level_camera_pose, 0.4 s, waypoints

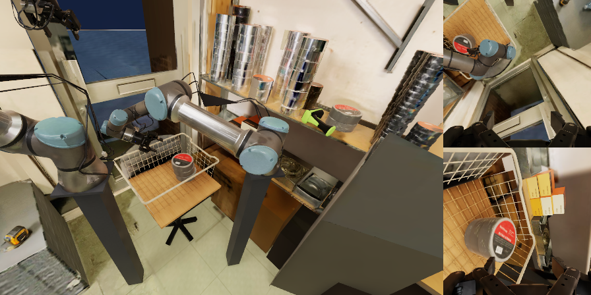R -319 740 922, 84 50 20, 48 -87 12, 88. L -603 162 835, -11 89 44, -98 -3 -20, 88. Camera 482, 6 61 79, 100 -10 0
R420685480584550520548413512088 L349540459489589544402497480088

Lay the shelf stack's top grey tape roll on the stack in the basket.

R420684481584550520549413512088
